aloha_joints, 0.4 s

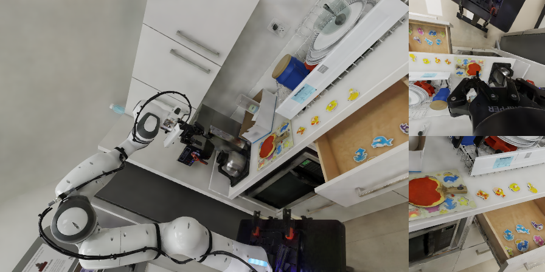R joints 8 -27 -4 -135 8 113 -21, 428 62 401, 7 19 -98, -36 92 15, 57. Camera -26 -774 567, 49 86 -16, 31 -34 -89
[0.139, -0.473, -0.074, -2.351, 0.145, 1.970, -0.358, 0.65]

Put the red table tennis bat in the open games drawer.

[0.186, -0.309, -0.151, -2.352, 0.158, 2.114, -0.675, 0.66]
